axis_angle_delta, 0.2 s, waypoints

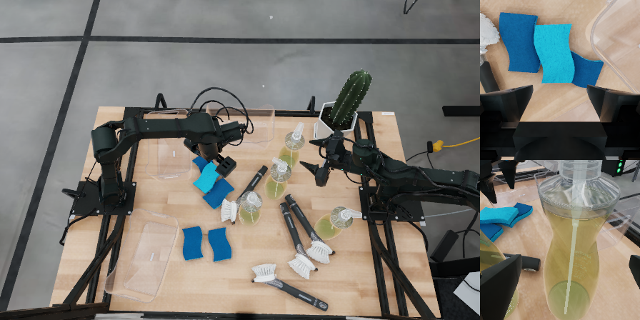R 128 -194 158, 41 84 -35, 90 -44 0, 80. L 113 128 92, 0 -1 -100, 63 77 0, 80. Camera -291 27 1039, 40 0 -92, 2 -100 1

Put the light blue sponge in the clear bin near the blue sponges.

right position: 0.3 0.6 0.3; rotation: 0.84 -0.53 -0.10 1.6
left position: 0.0 0.0 -0.8; rotation: 0.46 -0.29 -0.84 0.2
